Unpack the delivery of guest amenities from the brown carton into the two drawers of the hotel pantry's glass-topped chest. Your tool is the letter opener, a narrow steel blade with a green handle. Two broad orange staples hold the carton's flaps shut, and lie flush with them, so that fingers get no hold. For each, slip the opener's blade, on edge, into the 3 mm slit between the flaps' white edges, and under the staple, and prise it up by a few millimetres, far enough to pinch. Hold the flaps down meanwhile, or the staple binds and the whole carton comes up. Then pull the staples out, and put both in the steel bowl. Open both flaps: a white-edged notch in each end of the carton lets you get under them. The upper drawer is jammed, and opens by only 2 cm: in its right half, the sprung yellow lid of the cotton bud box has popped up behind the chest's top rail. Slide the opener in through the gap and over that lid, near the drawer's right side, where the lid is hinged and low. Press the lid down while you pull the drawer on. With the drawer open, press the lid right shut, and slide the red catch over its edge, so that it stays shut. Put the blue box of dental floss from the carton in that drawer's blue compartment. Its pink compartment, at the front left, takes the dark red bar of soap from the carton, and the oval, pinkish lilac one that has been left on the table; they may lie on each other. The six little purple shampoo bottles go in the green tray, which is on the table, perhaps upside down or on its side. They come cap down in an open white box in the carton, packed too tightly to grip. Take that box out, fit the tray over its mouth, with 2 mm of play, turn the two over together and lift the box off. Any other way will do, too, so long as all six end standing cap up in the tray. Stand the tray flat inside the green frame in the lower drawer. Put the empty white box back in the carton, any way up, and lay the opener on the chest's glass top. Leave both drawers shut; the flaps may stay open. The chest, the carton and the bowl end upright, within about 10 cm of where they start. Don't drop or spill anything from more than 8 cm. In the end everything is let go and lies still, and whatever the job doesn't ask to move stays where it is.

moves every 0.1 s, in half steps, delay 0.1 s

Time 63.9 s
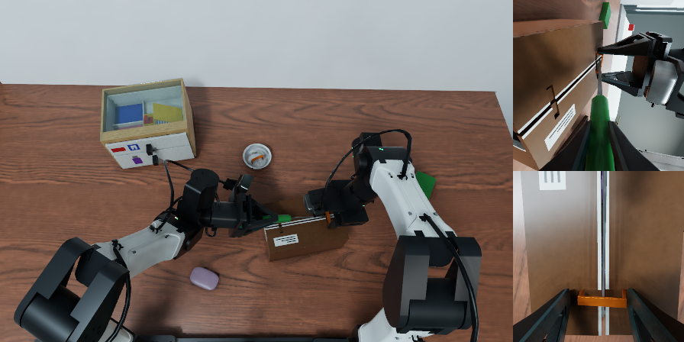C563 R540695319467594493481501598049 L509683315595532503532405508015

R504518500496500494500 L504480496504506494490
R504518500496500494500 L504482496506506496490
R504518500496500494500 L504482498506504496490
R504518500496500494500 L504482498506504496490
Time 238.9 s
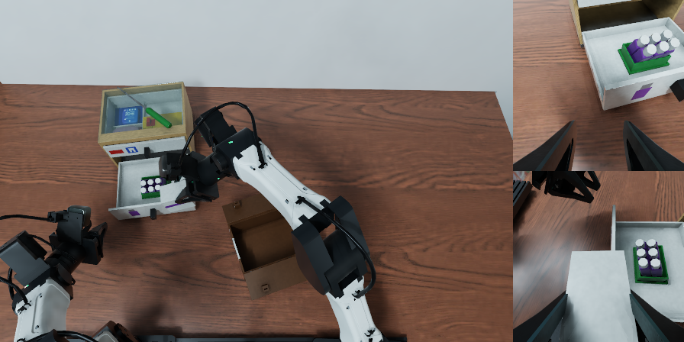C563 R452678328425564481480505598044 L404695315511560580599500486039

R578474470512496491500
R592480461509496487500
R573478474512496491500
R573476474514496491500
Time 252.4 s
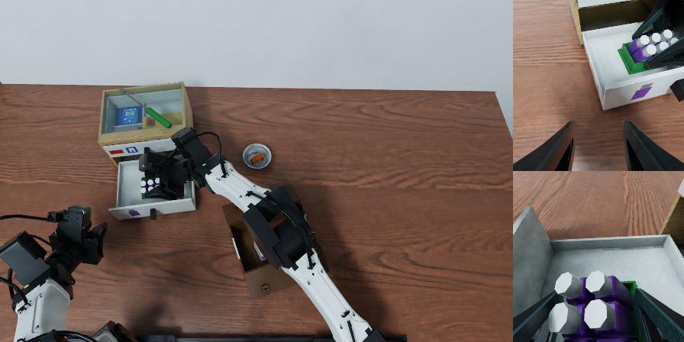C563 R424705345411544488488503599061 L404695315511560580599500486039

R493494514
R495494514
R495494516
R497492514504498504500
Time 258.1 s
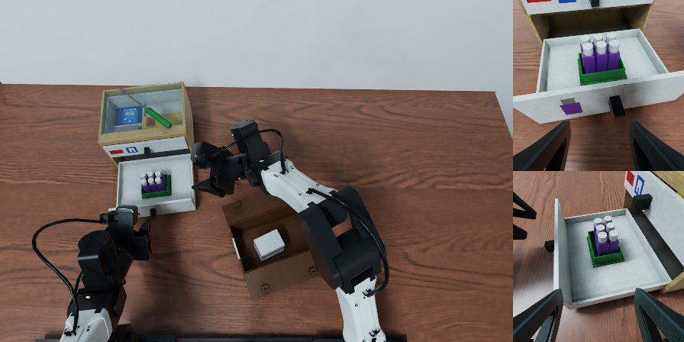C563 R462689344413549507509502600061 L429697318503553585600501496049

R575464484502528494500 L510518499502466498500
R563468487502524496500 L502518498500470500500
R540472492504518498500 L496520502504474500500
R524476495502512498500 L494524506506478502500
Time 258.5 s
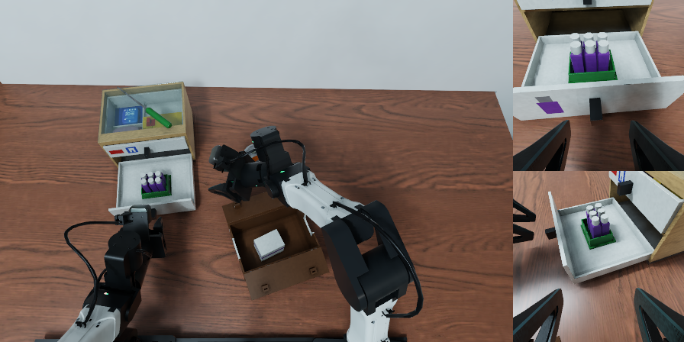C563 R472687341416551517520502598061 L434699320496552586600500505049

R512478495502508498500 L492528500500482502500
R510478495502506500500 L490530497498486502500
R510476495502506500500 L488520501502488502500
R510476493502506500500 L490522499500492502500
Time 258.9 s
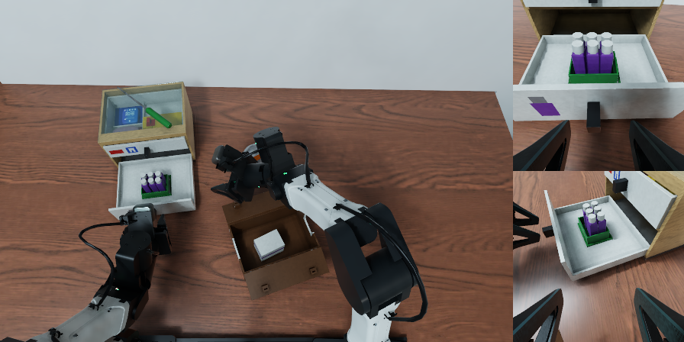C563 R473687341416552518523502597061 L435701322491549587599500511049

R508478496 L492526496498494502500
R504488498 L494522498
L492524498
R502508498 L492518496
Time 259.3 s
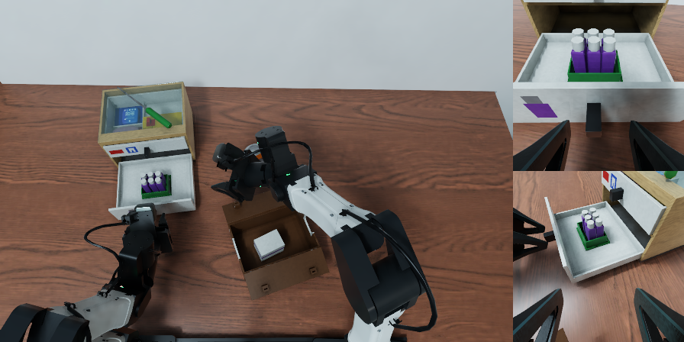C563 R474683341417551521525500597061 L434704323490548587599500512049

R502506498 L494514494
L494506494
L494504494
L496504494
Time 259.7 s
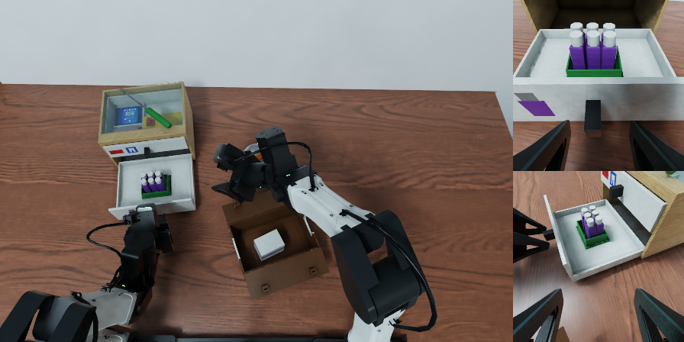C563 R474684341417551521525501597061 L434705323490549587599500512049

L496504494
L496504494
L496502496
L496502498
hold
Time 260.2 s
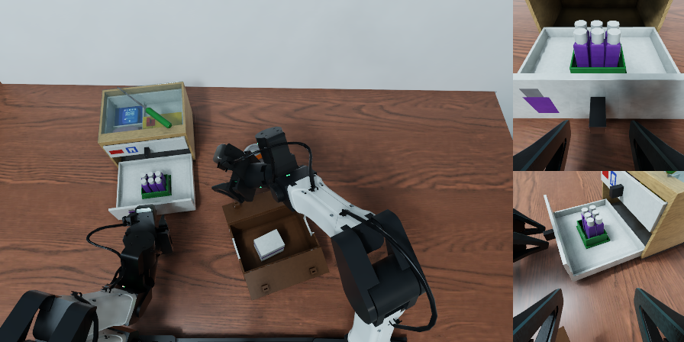C563 R474684341417552521525501597061 L433706323488549586599501513049

hold
hold
hold
L499500510504500500500
L497500522
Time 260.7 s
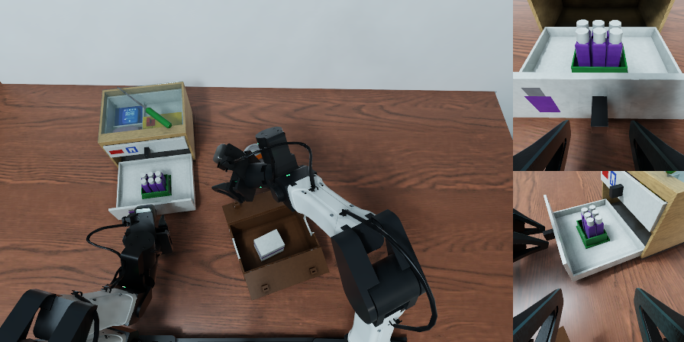C563 R474684341417552521525501597061 L433705323487548587599501514049

L497504526
L498498532
L500484544508504500500
L503482548508504500500
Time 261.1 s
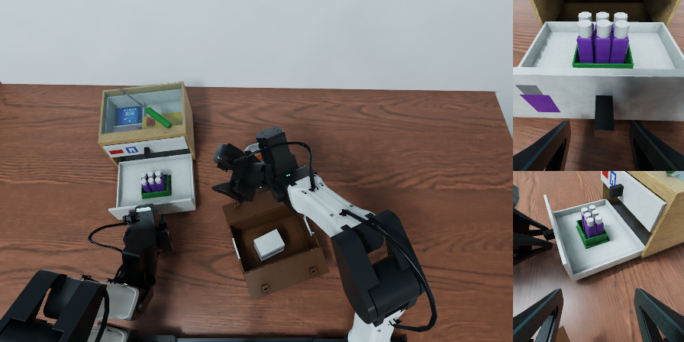C563 R474684341417552521525501597061 L432708325486549586599501516049

L503486552504506502500
L503486558504506502500
L502484572504506502500
L500484580504506502500
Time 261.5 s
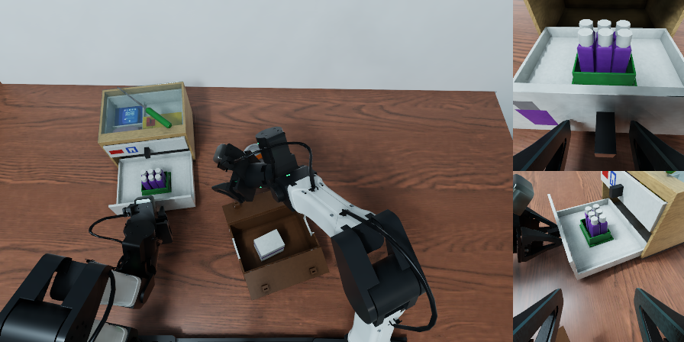C563 R474684341417552521525501597061 L431708330485549586599501517049

L499484586506508500500
L499484588506508500500
L499484590504508500500
L499482590504508502500
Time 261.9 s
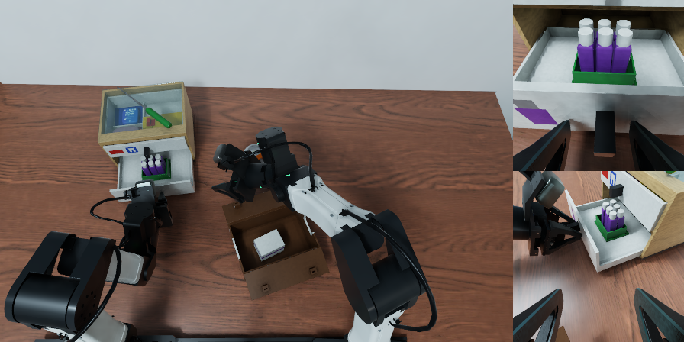C563 R475684341417552521525501597061 L430708341485549586599501517049

L499482588504508502500
L499484586504508502500
L498484578504508502500
L500484570506508502500
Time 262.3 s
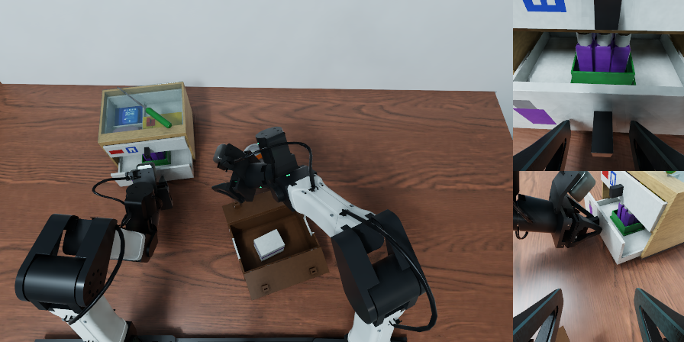C563 R474684341417552521525501597061 L429708353485549586599501517049

L499484560504508500500
L501484556504508500500
L501484552504508500500
L501484550504506502500
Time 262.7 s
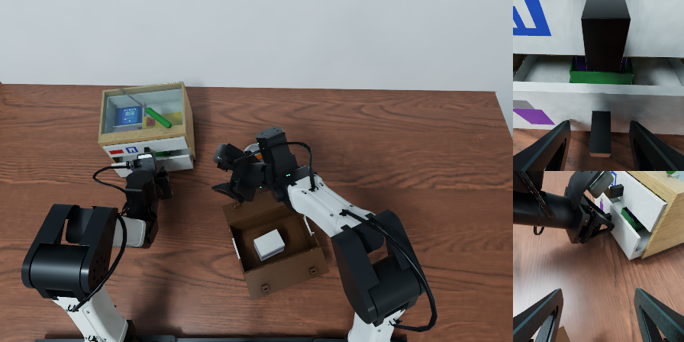C563 R474684341417551521525501597061 L428708359485549586599501516049

L501484548504506502500
L499484548504506502500
L500484540504506502500
L500484530504506502500
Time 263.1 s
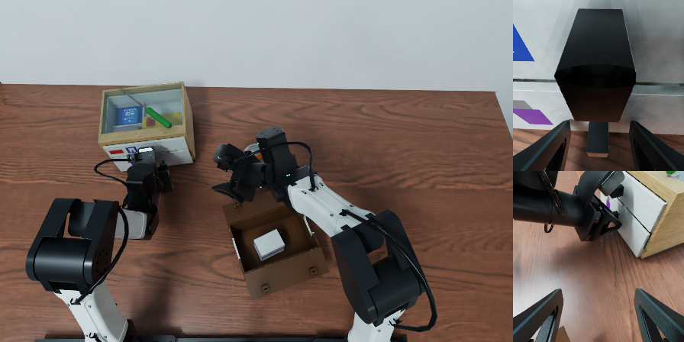C563 R474684341417551521525501597061 L428708363485549586599501516049

L501484526504506502500
L501484526504506502500
L504474498504506502500
L508464470504506502500
L511456447504504500500
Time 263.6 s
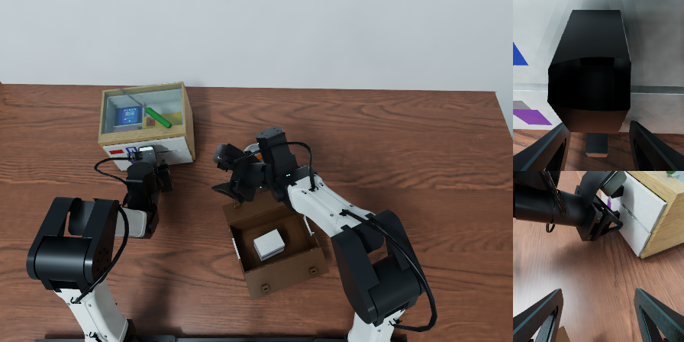C563 R474684341417551521525501597061 L428708364486549586599501516049

L513456439504504500500
L513464447
L510480463
L512484467
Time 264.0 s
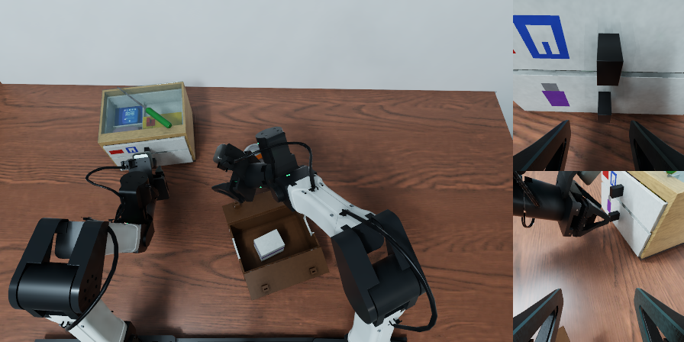C563 R474684341417551521525501597061 L427703356486547587599501515049

L512484467
L512484467
L510482471
L511486473
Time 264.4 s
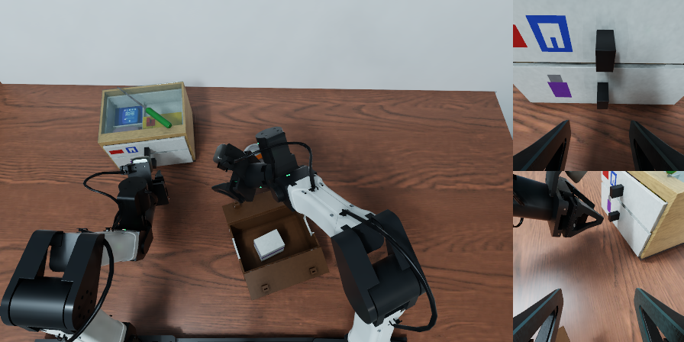C563 R474684341417551521525501597061 L428701352487547587599501514049

L509488473
L509488475
L507488474
L507490480
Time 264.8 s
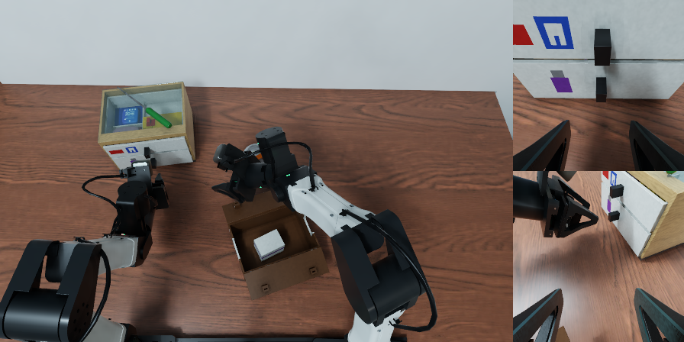C563 R474684341417551521525501597061 L429700349487547587599501514049

L505492486
L505496490
L505496490
L505496490
L503496490
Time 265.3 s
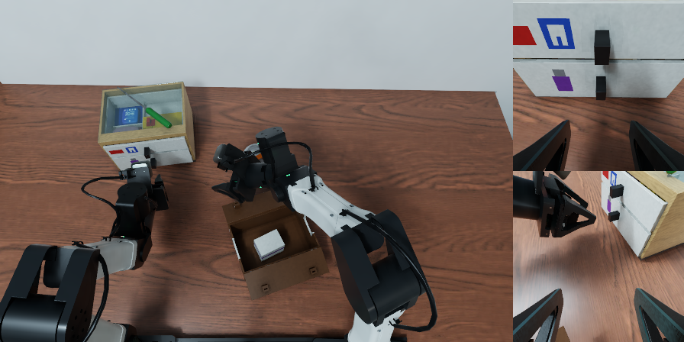C563 R474684341417551521525501597061 L429699348487547587599501514049

L504496492
L502498496
hold
hold
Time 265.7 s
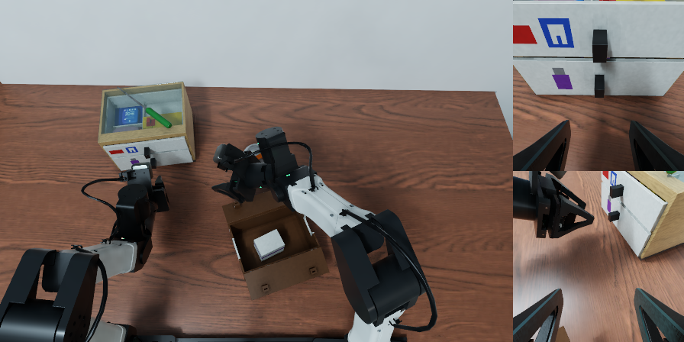C563 R474684341417551521525501597061 L430699347487547587599500514049

hold
hold
hold
hold
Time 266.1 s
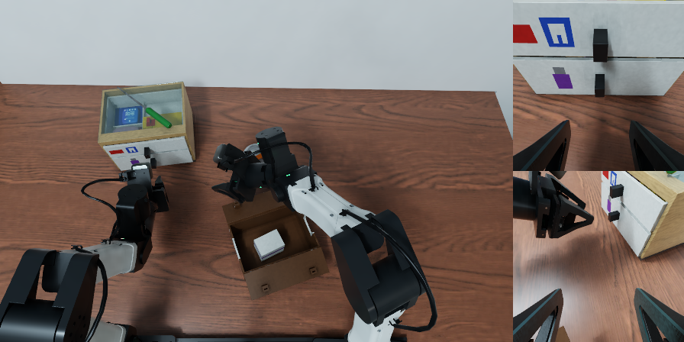C563 R474684341417551521525501597061 L430699347487547587599500514049

hold
hold
hold
hold
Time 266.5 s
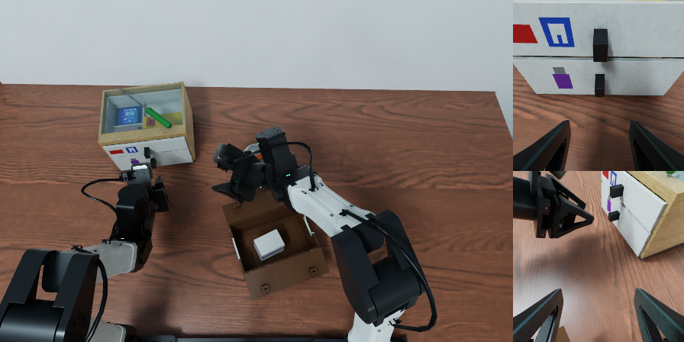C563 R474684341417551521525501597061 L430699347487547587599500514049

hold
hold
hold
hold
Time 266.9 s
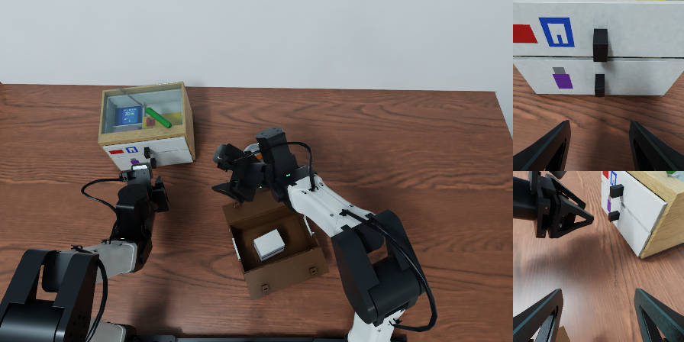C563 R474684341417551521525501597061 L430699347487547587599500514049

done
